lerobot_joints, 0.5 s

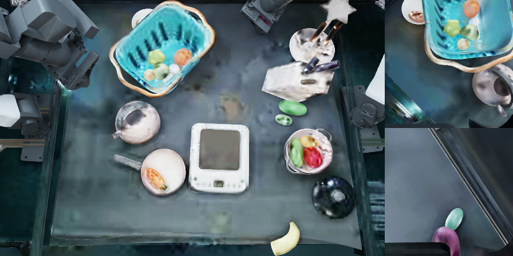R joints -55 111 73 -28 1 -16, 320 -211 22, 33 24 -91, 81 -57 14, 68. L joints 28 58 60 -69 -7 -16, 79 299 171, 27 -30 -91, -76 -65 0, 62. Camera -233 30 801, 27 -1 -96, -3 -100 0
{"right_j1.pos": -55.2, "right_j2.pos": 110.9, "right_j3.pos": 72.6, "right_j4.pos": -27.6, "right_j5.pos": 1.4, "right_j6.pos": -16.3, "right_grip.pos": 92, "left_j1.pos": 27.9, "left_j2.pos": 57.9, "left_j3.pos": 59.7, "left_j4.pos": -68.9, "left_j5.pos": -7.2, "left_j6.pos": -15.9, "left_grip.pos": 84}

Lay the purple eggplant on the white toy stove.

{"right_j1.pos": -55.0, "right_j2.pos": 111.6, "right_j3.pos": 72.9, "right_j4.pos": -26.4, "right_j5.pos": 0.0, "right_j6.pos": -17.7, "right_grip.pos": 91, "left_j1.pos": 27.9, "left_j2.pos": 57.9, "left_j3.pos": 59.7, "left_j4.pos": -68.9, "left_j5.pos": -7.2, "left_j6.pos": -15.9, "left_grip.pos": 83}
